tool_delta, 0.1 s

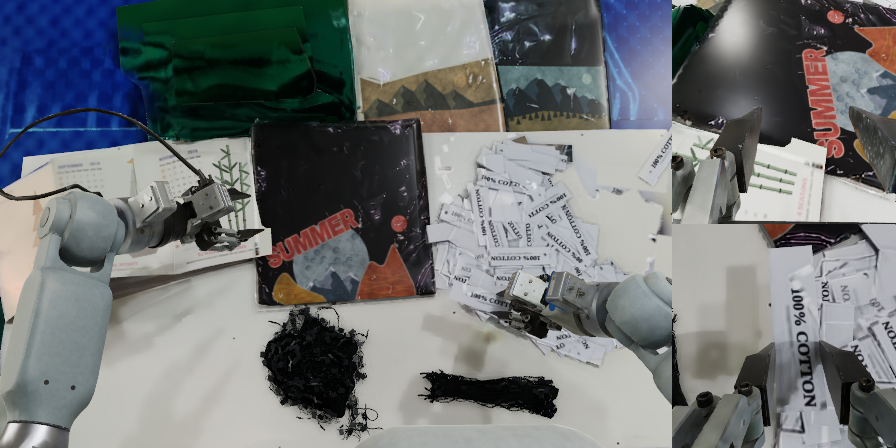R 255 1335 211, -47 87 17, 34 0 94, 30. L -127 1256 337, 66 71 26, 38 -1 -93, 56. Camera 1408, 0 97 25, 100 0 0

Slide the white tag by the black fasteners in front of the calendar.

R545473508505501492496 L500564528481495520499
